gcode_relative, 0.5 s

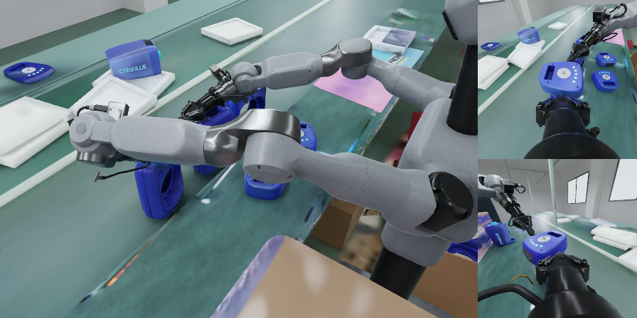R 742 166 233, 39 84 -38, 89 -44 -6, 0. L 697 323 240, 31 -58 -75, -90 -44 -3, 0. Camera 43 823 888, 43 -64 -64, -83 -56 1

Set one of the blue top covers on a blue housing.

T1 G91 G1 X6.8 Y-15.3 Z-3.3 A-0.2 B0.3 C-0.6 S0.0
T2 G91 G1 X-3.5 Y14.8 Z-3.5 A0.5 B0.0 C0.3 S0.0
